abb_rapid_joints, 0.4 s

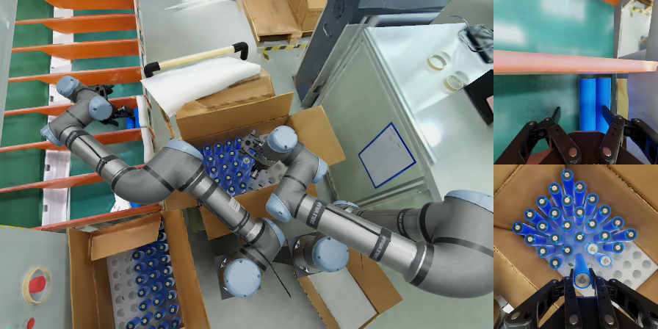R joints -46 -76 -127 -60 91 -5, 371 19 207, 8 10 -99, 76 -65 0, 35. L joints -50 -155 -33 -91 75 41, 767 537 50, 5 -31 -95, 0 -95 31, 88. Camera 96 220 1083, 32 -18 -93, -23 -97 11
T_ROB_R: MoveAbsJ [-46.1,-76.1,-127.1,-59.8,90.9,-5.5], vmax, fine, tool0;
T_ROB_R: g_MoveTo 35.5;
T_ROB_L: MoveAbsJ [-50.0,-155.5,-32.9,-91.2,74.6,40.6], vmax, fine, tool0;
T_ROB_L: g_MoveTo 87.6;

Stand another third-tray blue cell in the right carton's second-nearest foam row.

T_ROB_R: MoveAbsJ [-45.6,-79.5,-123.6,-63.7,90.5,-5.1], vmax, fine, tool0;
T_ROB_R: g_MoveTo 0.1;
T_ROB_L: g_MoveTo 87.4;
